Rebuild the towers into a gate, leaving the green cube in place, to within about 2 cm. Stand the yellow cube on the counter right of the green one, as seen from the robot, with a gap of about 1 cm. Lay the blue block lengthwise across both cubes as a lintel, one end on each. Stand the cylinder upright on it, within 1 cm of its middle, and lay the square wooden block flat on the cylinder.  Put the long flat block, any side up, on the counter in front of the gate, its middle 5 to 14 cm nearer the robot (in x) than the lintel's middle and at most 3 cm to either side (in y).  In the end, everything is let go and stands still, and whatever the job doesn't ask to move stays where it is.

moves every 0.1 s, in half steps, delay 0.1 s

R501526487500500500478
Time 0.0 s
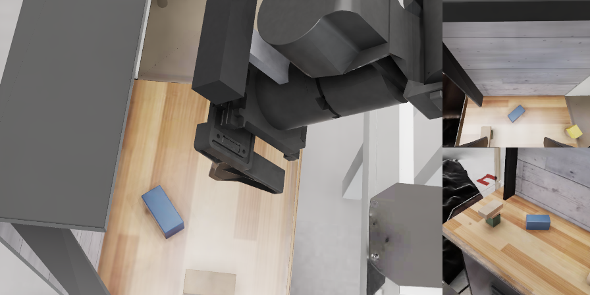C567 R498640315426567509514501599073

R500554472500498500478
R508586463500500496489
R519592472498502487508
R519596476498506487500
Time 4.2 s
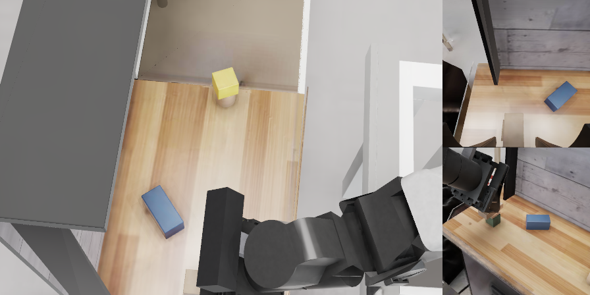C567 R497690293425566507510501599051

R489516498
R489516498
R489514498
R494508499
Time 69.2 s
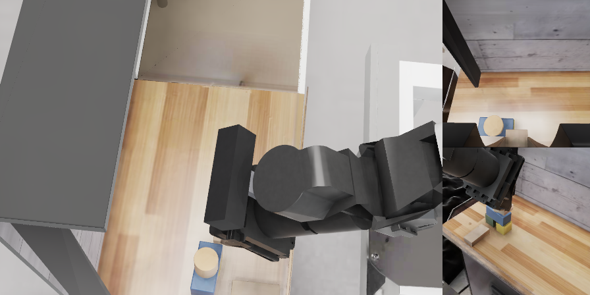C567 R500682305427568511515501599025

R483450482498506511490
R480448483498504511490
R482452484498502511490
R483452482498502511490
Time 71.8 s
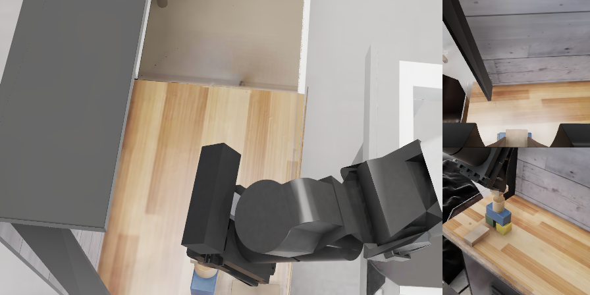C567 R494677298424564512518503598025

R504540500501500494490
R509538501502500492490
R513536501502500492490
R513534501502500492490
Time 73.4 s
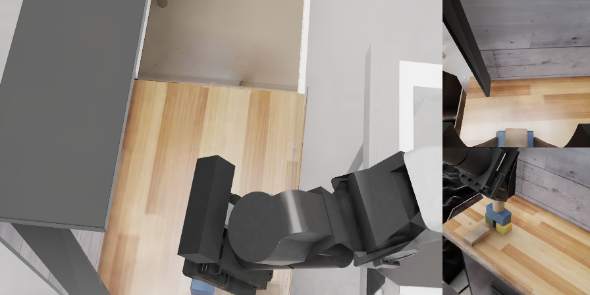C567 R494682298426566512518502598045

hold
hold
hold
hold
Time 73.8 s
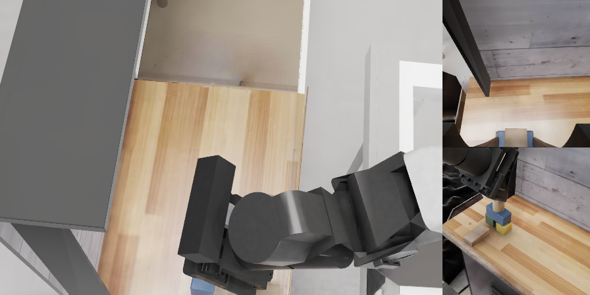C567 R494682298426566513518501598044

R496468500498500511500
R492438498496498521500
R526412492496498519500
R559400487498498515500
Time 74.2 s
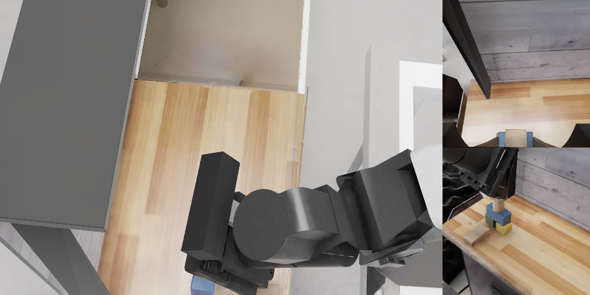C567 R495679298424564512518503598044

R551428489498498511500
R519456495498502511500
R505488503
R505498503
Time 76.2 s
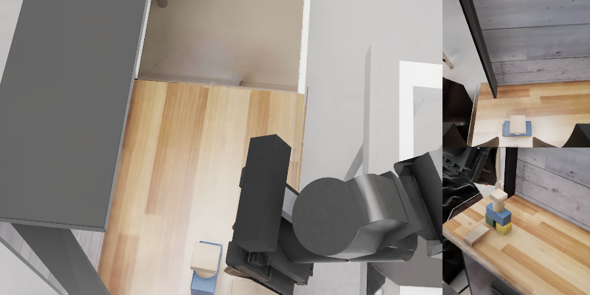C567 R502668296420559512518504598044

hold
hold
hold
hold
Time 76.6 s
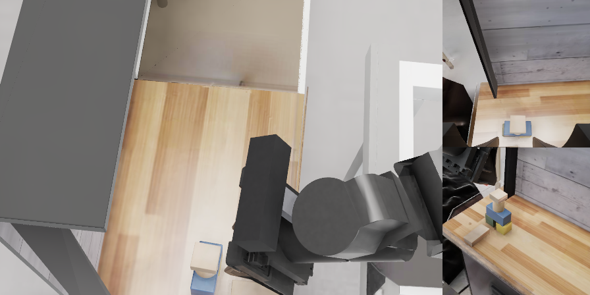C567 R502668296420559512518504598044

done
